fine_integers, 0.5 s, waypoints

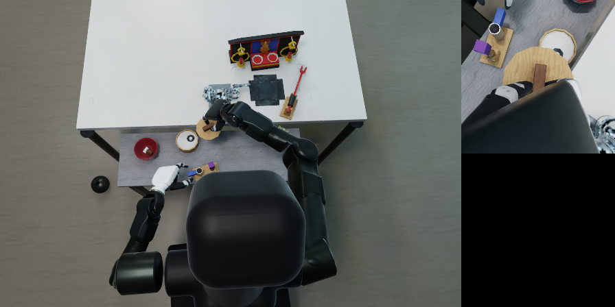R 487 38 95, -18 39 -90, 85 53 6, 13, tips -33 68 205, -24 99 199, -28 70 135, -50 80 129, -71 91 124. L 337 130 9, 33 -69 -65, 94 32 14, 43, tips 10 51 215, 6 113 210, 19 64 148, 41 72 143, 64 83 142. Camera 33 -11 1188, 30 -2 -95, -6 -100 0
48700,3839,9505,-13271,-24265,-3693,1263,-3252,6807,20506,-2383,9936,19868,-2799,6976,13542,-4957,7952,12866,-7093,9131,12447,33689,13014,851,14130,18498,-4886,4345,1022,5108,21453,560,11329,20979,1912,6371,14809,4142,7159,14349,6391,8309,14188

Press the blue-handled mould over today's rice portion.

48697,3703,9341,-13309,-24290,-3641,0,-3252,6811,20505,-2384,9931,19867,-2799,6976,13542,-4957,7952,12864,-7093,9131,12446,33904,11464,-333,14053,18521,-5058,5023,1033,5153,21451,566,11301,20979,1912,6371,14809,4142,7159,14348,6390,8309,14188
